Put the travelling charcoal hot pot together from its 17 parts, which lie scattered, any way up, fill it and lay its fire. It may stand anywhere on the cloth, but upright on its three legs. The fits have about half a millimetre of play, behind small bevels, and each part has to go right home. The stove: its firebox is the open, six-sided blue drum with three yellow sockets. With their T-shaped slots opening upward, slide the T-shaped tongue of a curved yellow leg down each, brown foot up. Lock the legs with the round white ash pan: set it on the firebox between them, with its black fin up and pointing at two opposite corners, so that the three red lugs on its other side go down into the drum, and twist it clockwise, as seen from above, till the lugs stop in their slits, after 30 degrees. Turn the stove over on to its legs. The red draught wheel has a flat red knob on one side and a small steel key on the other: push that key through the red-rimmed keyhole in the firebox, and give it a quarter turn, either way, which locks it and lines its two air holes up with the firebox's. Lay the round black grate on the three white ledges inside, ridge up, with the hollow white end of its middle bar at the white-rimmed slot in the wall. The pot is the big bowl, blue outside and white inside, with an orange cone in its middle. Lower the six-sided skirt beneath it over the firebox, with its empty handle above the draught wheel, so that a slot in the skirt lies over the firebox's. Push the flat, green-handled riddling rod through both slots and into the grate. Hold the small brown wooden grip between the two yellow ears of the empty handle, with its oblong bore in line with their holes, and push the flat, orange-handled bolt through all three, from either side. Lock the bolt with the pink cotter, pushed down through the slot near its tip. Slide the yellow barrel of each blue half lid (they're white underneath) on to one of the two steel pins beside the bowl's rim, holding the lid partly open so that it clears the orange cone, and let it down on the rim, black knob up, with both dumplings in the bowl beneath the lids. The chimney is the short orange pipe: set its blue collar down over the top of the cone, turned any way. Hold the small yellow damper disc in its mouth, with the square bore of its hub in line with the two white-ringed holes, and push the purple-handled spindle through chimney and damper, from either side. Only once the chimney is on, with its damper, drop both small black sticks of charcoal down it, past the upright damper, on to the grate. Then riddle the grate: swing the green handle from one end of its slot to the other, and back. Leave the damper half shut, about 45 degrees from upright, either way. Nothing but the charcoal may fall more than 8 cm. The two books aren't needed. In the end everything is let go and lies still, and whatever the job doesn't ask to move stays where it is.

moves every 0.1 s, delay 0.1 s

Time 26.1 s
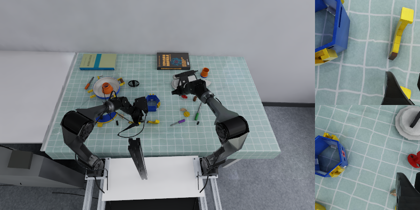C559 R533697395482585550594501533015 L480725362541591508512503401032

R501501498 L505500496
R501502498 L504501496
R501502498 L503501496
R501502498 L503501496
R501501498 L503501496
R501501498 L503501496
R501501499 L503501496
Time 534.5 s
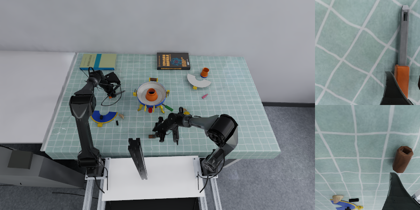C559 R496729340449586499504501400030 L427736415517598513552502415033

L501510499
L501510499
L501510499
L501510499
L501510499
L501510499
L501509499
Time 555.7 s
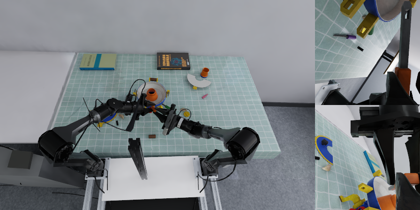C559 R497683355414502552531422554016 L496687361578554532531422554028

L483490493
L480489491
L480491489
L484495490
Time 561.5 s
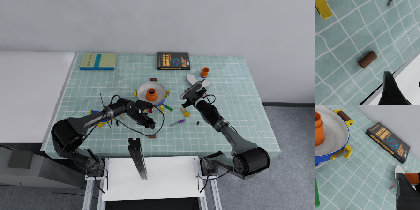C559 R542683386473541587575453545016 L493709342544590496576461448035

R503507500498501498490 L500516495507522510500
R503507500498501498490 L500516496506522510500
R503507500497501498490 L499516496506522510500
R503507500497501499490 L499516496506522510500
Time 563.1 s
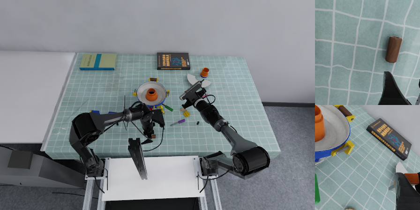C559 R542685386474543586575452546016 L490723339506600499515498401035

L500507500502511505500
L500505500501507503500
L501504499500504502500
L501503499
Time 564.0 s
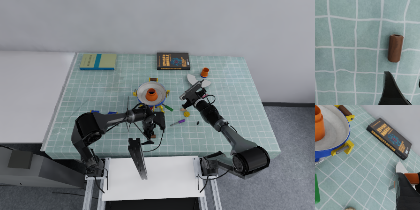C559 R542685386474543586575453546016 L490725339501600501504501400035

hold
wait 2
L502503500
L503504500
L506509500
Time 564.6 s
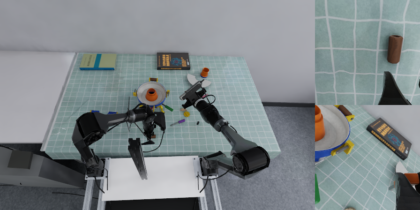C559 R542685386474544586575453546016 L490725339500600500504500400035

L509513501
L510518501
L512520502
L510513502
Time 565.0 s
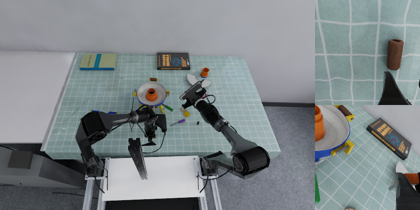C559 R542685386474544586575453546016 L491730338498600499502499400035

L507513502
L505513502
L504513502
L502512501
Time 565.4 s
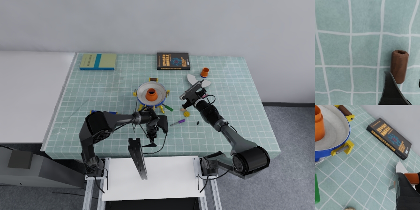C559 R542685386474544586575453546016 L493734339499600499502500400035

L500512500
L500512500
L500509500
L500509500
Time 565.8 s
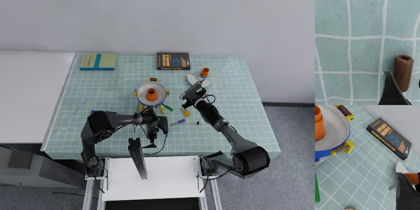C559 R542685386474544586575453546016 L494737339499600500502500400035

L500509500
L499509500
L499507500
L499505500
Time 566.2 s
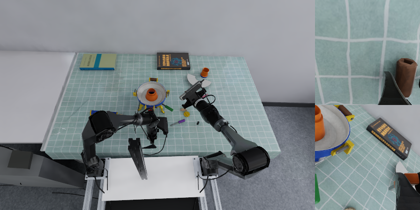C559 R542685386474544586575453546016 L494739339499600500502500400035

L500504501
L500503500
L499503500
L499503501
L500502501
L500502500
L499502500
L499502501
L499502501
L500502501
L500502500
L499502501
L500503500
L501504500501500500500
L501504500
L501503500
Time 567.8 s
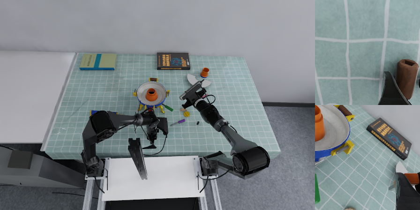C559 R542685386474544586575453546016 L494740339499600500502500400035

L501502501
hold
hold
hold
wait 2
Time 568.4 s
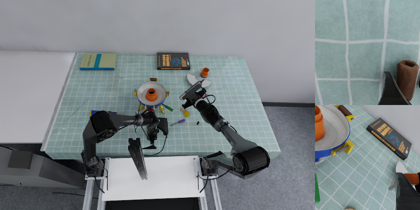C559 R542685386474544586575453546016 L494740339499600500501500400035

hold
hold
hold
hold
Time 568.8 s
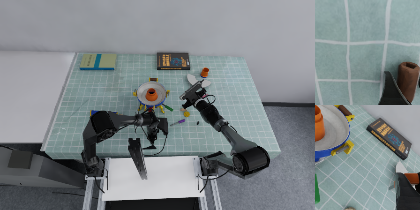C559 R542685386474544586575453546016 L494740339499600501502501400035

hold
hold
L500500500500500500465
L500500500500500500465
L500500500500500500480
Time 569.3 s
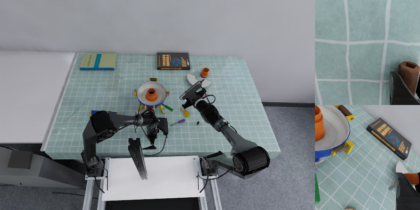C559 R542685386474544586575453546016 L494740339499600501502501400020

L500500500500500500482
L500500500500500500482
L500500500500500500482
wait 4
L500496500
L500493499
L500485499
L500477499
L501470500
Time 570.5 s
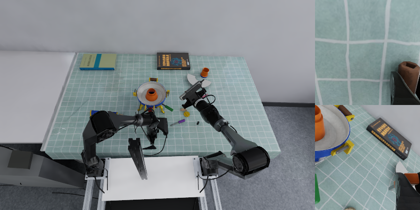C559 R542685386474544586575453546016 L494739339499600500502500400019

L502466500
L501471499
L501477499
L501484498
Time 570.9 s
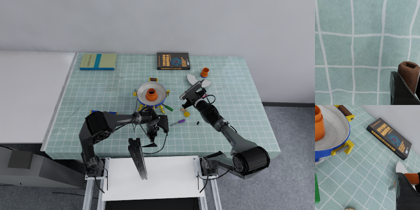C559 R542685386474544586575453546016 L494732339499600501502501400019

L501488499
L502490499
L502491499
L502491500
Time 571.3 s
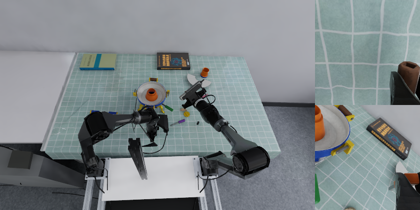C559 R542685386474544586575453546016 L494731339498600500502500400019

L502491500
L502491500
L502491500
L502491500
L502493499
L501496499
hold
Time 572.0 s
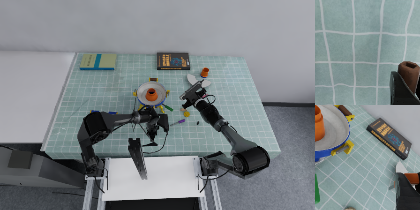C559 R542685386474544586575453546016 L494729339499600501502501400019

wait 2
R502501500499501501490 L495495501500498499490
R503503501498503503490 L490491502500496499490
R505507501494506506490 L479484504501493498490
R507510501491508508490 L468481504501490498490
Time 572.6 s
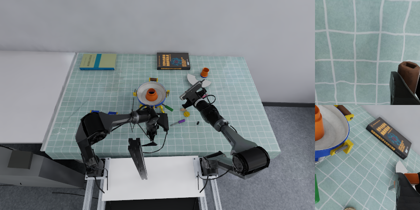C559 R543685386475544586576454546016 L493726339501600502503502400019

R506509500492507508490 L470484503500490498490
R506508500492508509490 L468484502500489498490
R506508500491509510490 L464484501501488498490
R507509500491509510490 L464484499501487498490
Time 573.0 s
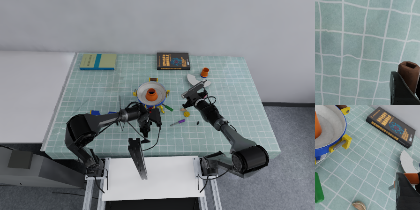C559 R545689386478550584583464543016 L484719341505600505514504401019

R507512500489511512490 L465484505501484497490
R508513499488513514490 L465485511502481496490
R508514498487514515490 L469488522503479495490
R508515497486514515490 L475490528503478494490
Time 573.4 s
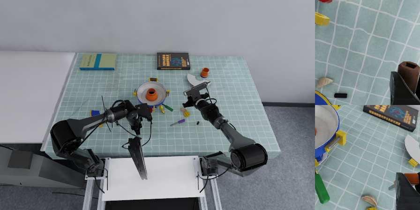C559 R547693385482558579591480536016 L473712344508599509531506405019

R506515496486514515490 L478492534504478494490
R506514496486515515490 L480491537505478493490
R505514495486515515490 L481489539506477492490
R504513495487515515490 L480487540507477492490
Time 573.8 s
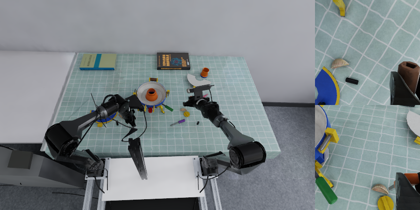C559 R549698384484567572598500522016 L464709354509598515553508416019

R502509496491510511490 L488490528505484494490
R502509496491510511490 L488491525505486494490
R502509495490511511490 L486490525505486494490
R501507496492509509490 L489492521505489495490
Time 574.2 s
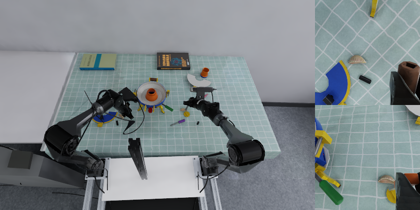C559 R550702382484573566599515508016 L459706363510597521568509427019

R500508495490511510490 L492493517504491496490
R500509494489512512490 L494494514504493496490
R500511493487514514490 L497496511503494497490
R499511491486515514490 L499497508503496497490
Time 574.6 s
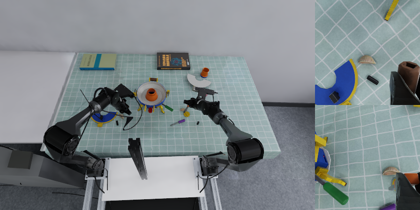C559 R551705380483578560596526493016 L455705367511596525575509434019

R498511491486515514490 L501497506502497497490
R497510491486515514490 L501498505502498498490
R498507494490510510490 L501499505502499498490
R497505494491509509490 L502499505502499498490
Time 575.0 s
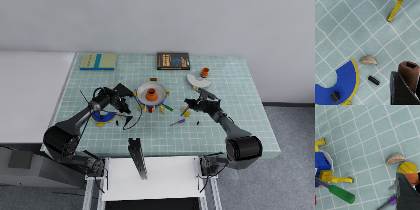C559 R550709377480584551589538474016 L455704368511596526576509435019

R497505494491510509490 L502499505
R497505494491510509490 L502499504
R497505493490510510490 L501499504
R496505493490510510490 L501499505
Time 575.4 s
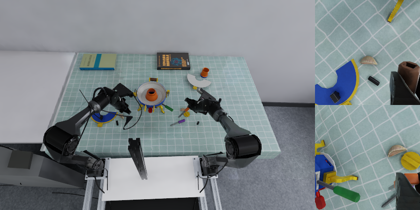C559 R549710376477586545581543461016 L455704368511596526576509435019

R495504493490510509490 L501499505
R496503495493507506490 L501499504
R498501497496504504490 L501499504
R499500498 L501499505
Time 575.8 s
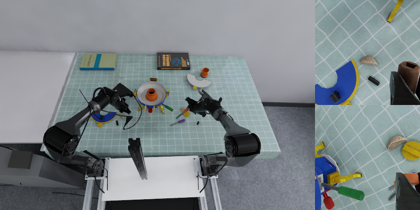C559 R548712374473587540574546450016 L455704368511596526576509435019

L501499505
L501499504
L502499504
L502499504
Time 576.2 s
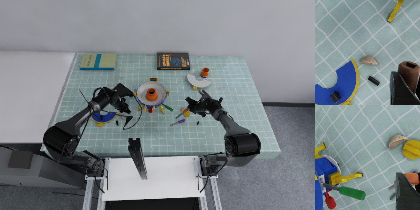C559 R548712374473587540572546449016 L455704368511596526576509435019

L501499504
L501499505
L501499505
L501499504
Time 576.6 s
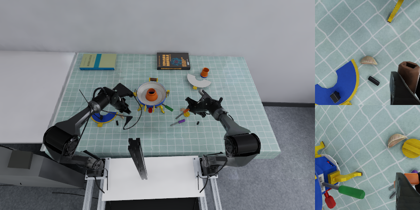C559 R548712373472588539572546449016 L455704368511596526576509435019

L501499504
L501499504
R498502497496504504490 L501499504
R495504494491509508490 L501500504
R493505491487513512490 L502500504
R491505490485515514490 L501500502
R491504490484515514490
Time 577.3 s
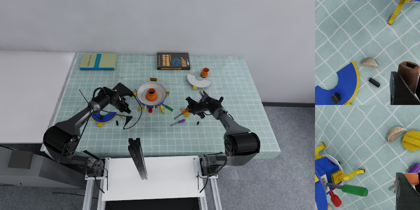C559 R547712372468588534564547439016 L455704369512595528576509436019

R490503490484515514490
R489503490484515514490
R489502490484515514490
R488501491483515514490
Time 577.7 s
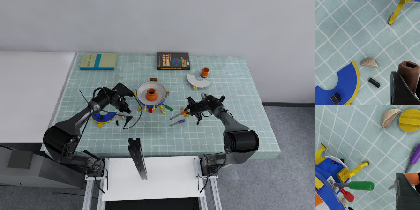C559 R543713369459588526545544422016 L455704369512595528576509436019

R488499491483515514490
R487498490483515514490
R487497490482514514490
R486496491482514514490
